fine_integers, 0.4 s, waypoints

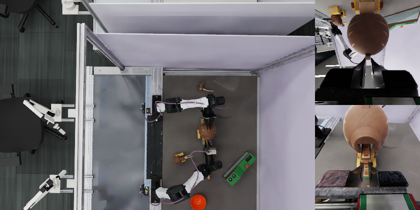R 362 72 117, -7 96 -26, 100 7 1, 13. L 355 184 230, 6 -87 -50, 100 7 0, 13. Camera 56 289 2009, -3 2 -100, 100 1 -3
36234,7233,11748,-13381,-14467,-10294,1318,35536,18438,23042,15119,16298,-8804,1286

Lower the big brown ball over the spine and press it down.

36336,7250,11677,-13463,-14446,-10388,0,35368,18406,21684,15175,16328,-8725,0
